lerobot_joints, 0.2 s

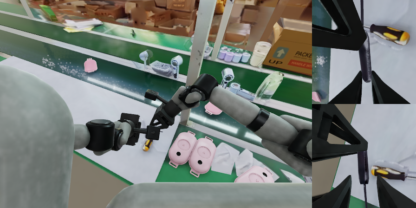R joints -26 26 -43 -112 20 63 -51, 418 81 148, -20 69 -69, 89 -16 -42, 34. L joints -43 70 -82 -133 -18 41 -14, 412 141 134, 54 -20 -82, -81 14 -57, 12. Torso joints 638. Base. Camera 65 61 630, 70 1 -71, 0 -100 0
{"right_j1.pos": -26.0, "right_j2.pos": 26.1, "right_j3.pos": -43.5, "right_j4.pos": -112.3, "right_j5.pos": 19.8, "right_j6.pos": 63.0, "right_j7.pos": -51.0, "right_grip.pos": 38, "left_j1.pos": -43.4, "left_j2.pos": 70.4, "left_j3.pos": -81.9, "left_j4.pos": -133.4, "left_j5.pos": -17.9, "left_j6.pos": 41.1, "left_j7.pos": -14.1, "left_grip.pos": 14, "t1.pos": 637.8, "forward.pos": 0.0, "left.pos": 0.0, "turn_left.pos": 0.0}

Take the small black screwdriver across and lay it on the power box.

{"right_j1.pos": -25.7, "right_j2.pos": 25.4, "right_j3.pos": -43.9, "right_j4.pos": -111.9, "right_j5.pos": 19.4, "right_j6.pos": 62.9, "right_j7.pos": -50.7, "right_grip.pos": 38, "left_j1.pos": -43.4, "left_j2.pos": 70.4, "left_j3.pos": -81.9, "left_j4.pos": -133.3, "left_j5.pos": -17.9, "left_j6.pos": 41.1, "left_j7.pos": -14.0, "left_grip.pos": 0, "t1.pos": 637.8, "forward.pos": 0.0, "left.pos": 0.0, "turn_left.pos": 0.0}
